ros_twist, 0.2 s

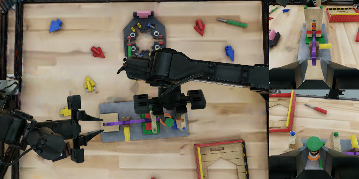R -46 -77 145, -69 -4 -72, -8 100 2, 19. L -65 125 118, 6 -82 -57, -100 -7 -1, 26. Camera 3 -4 870, 5 3 -100, 0 -100 -3

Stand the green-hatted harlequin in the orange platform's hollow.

right_twist: {linear: {x: 0.003, y: -0.004, z: -0.020}, angular: {x: 0.00, y: 0.00, z: 0.00}}
right_gripper: {position: 0.000}
left_twist: {linear: {x: 0.000, y: 0.000, z: 0.000}, angular: {x: 0.00, y: 0.00, z: 0.00}}
left_gripper: {position: 0.027}
